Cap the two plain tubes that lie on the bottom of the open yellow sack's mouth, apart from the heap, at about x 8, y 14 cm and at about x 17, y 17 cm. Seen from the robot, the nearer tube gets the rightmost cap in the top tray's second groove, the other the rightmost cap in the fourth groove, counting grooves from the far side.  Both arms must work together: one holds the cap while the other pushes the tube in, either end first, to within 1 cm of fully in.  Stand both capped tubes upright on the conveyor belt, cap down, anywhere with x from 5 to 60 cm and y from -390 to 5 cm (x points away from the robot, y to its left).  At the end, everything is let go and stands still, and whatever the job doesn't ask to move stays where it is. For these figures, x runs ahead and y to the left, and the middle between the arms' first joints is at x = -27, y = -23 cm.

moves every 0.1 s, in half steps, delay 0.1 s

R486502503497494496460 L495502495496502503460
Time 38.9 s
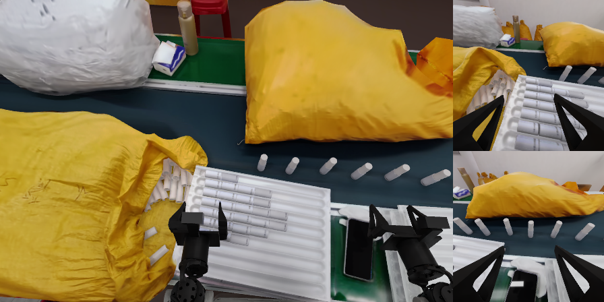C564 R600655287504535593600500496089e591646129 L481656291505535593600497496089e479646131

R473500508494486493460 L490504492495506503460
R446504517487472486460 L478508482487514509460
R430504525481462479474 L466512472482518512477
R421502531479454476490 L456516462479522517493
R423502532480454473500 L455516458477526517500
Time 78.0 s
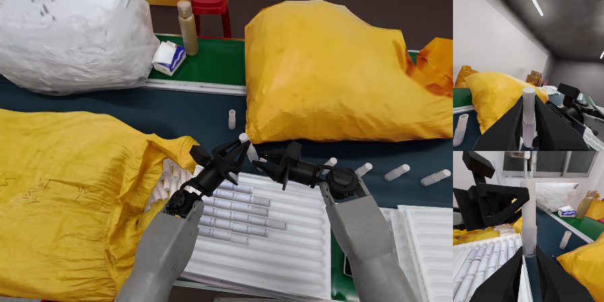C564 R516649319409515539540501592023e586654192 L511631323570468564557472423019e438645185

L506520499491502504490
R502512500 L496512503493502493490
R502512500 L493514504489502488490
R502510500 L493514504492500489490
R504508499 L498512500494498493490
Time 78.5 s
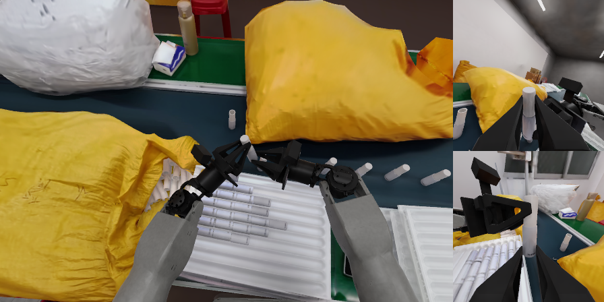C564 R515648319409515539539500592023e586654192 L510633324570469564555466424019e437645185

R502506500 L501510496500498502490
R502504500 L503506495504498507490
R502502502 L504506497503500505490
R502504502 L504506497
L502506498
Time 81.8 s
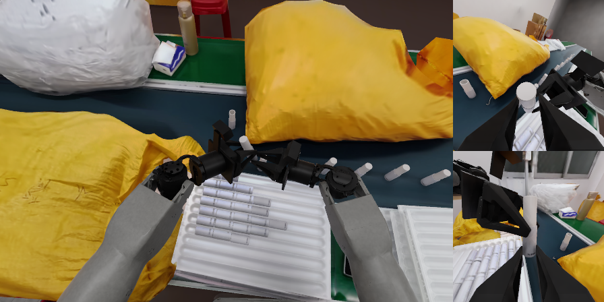C564 R515649319409515539539500592023e586654192 L514641322582532548557469424035e419631199

hold
L500500500500500500465
L500500500500500500465
L502500500500502500477
L502500500500502500477
L502500500500500500477
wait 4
R500500500500500500518
R500500500500500500518
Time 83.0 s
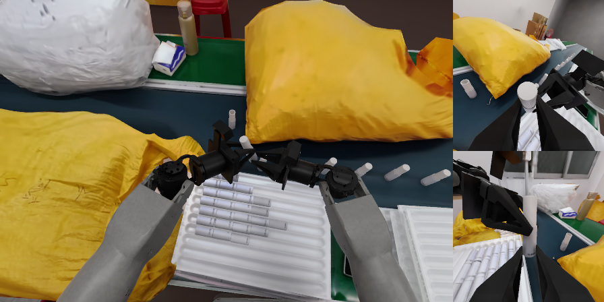C564 R515649319409515539539500592023e586654192 L513641322581532549557470424024e419631199

R500500500500500500516
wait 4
R502500500
R504498497
R526496489 L498502502
R547492480 L497504505500498500490
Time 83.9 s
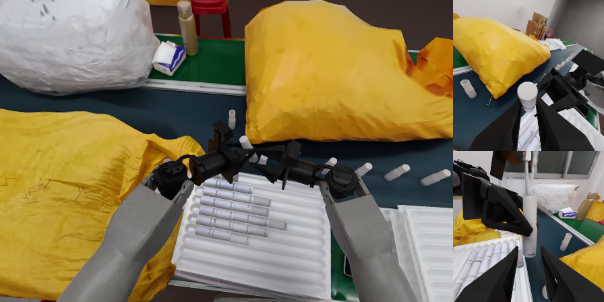C564 R515647318409514539539500592039e588654191 L513641322581532549557470424024e420631199

R574494471e559506470 L489522525500484508490
R589498465e568504464 L483538544499470516490
R588496464 L479554559500462520490
R583496467 L481560565500458520490
R548498476 L476562570500454520490
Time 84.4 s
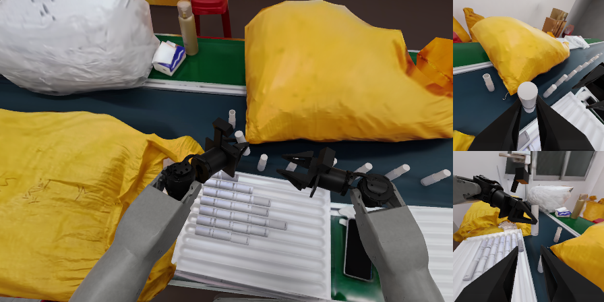C564 R535645312409514539540500592039e598655185 L507650334560541568579481442024e426636200

R523502485 L481562567500456520490
R507500494 L484568571500460518490
R502500498 L483574575499462516490
L480580573501468514490
L483582567500474512490
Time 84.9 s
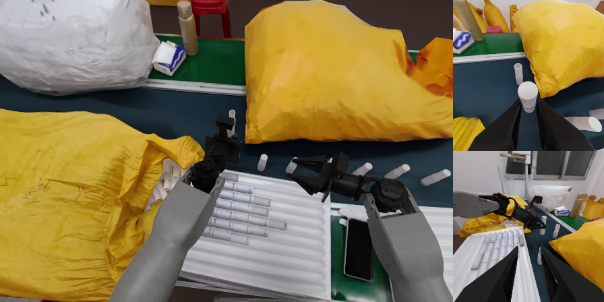C564 R538645310409515539540500592039e601655182 L501669350525550583596496473024e442643205

L491572545500484508490e558514525
L495558526501492504490e543510512
L504538509
L502530502
L498518502
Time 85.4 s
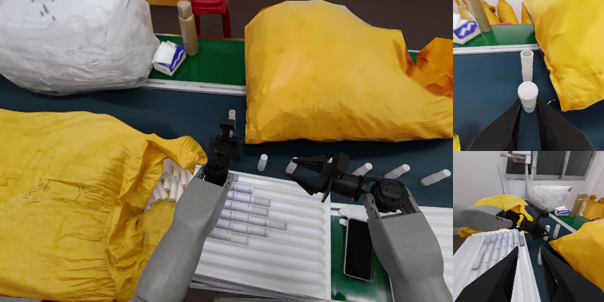C564 R538645310409515539539500592039e601655182 L500682356517549585598500480024e452645209

L498516500
L498514498
L498512498
L498512498
L497512496
L497512496
L497514496
L497512496
L497512496
L497512496
L499510496496500501522
L499510496496500501522
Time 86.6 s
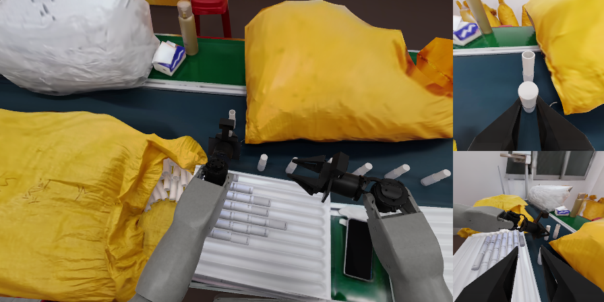C564 R538645310409515539539500592039e601655182 L499682357517548586598500480024e452645209

L499510496498500500521
L500492502504500497505
L501488506
L501490506
L503492504
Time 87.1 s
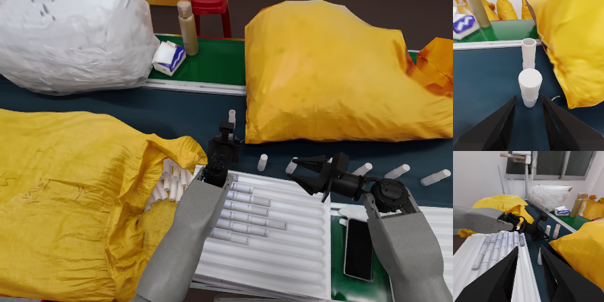C564 R538645310409515539539500592039e601655182 L499685356517551584598500480044e452646208

L500494502
L500494502
L499492494
L495488487
L493476465
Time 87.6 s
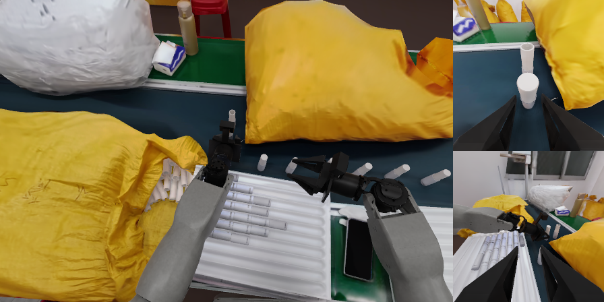C564 R538645310409515539539500592039e601655182 L500682356518549585598499480044e451646206

L484472444
L479462429
L480454424
L485456436
L490464449
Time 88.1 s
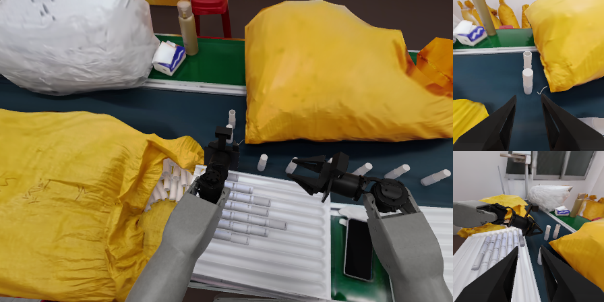C564 R538645310409515539539500592039e601655182 L497670342518548586598499480044e445646197

L494486471
L495500487
L497506495
L497506496
L496504499
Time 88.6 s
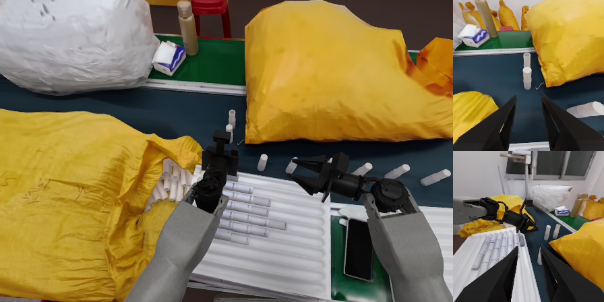C564 R538645310409515539539500592039e601655182 L497668339518549585598499480044e442646193

L498504498
hold
hold
hold
hold
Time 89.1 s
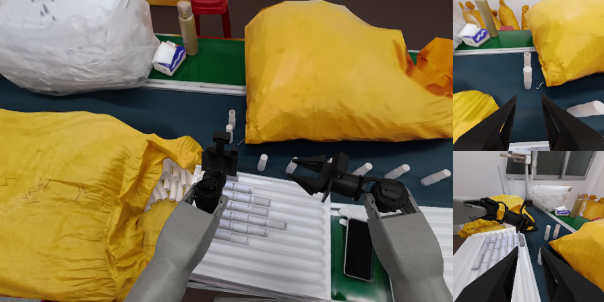C564 R538645310409515539539500592039e601655182 L496668338518549585598499480044e442646193

hold
hold
hold
hold
hold
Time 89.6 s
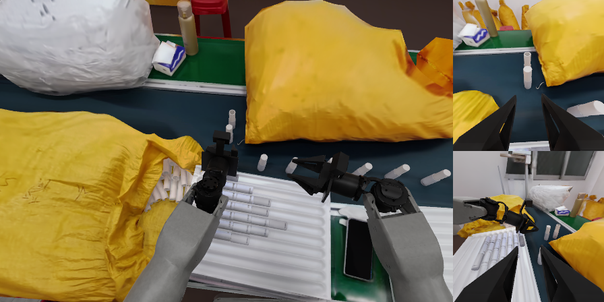C564 R538645310409515539539500592039e601655182 L496668338518549585598499480044e442646193

hold
hold
hold
hold
hold
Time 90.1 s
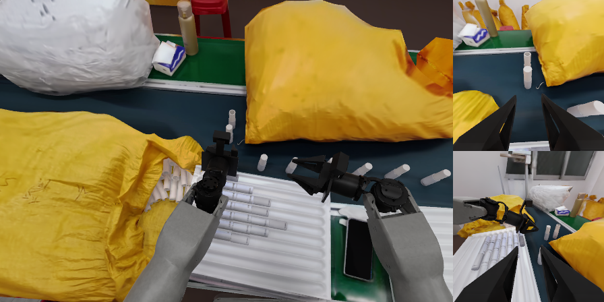C564 R538645310409515539539500592039e601655182 L496668338518549585598499480044e442646193

done
